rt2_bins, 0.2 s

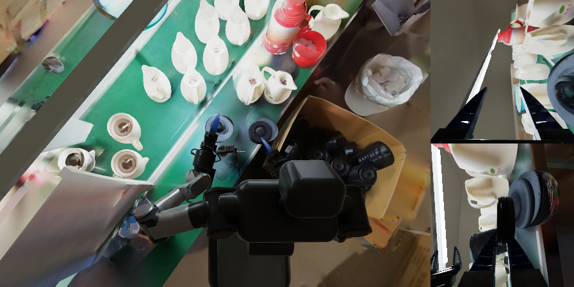R 309 -19 85, 86 48 -19, -17 -9 -98, 18. L 368 213 331, 95 -31 3, 3 -1 -100, 73. Camera 62 237 1509, 16 -1 -99, -2 -100 1

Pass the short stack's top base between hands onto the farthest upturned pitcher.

0 138 136 156 131 126 138 255 128 128 128 128 128 128 70
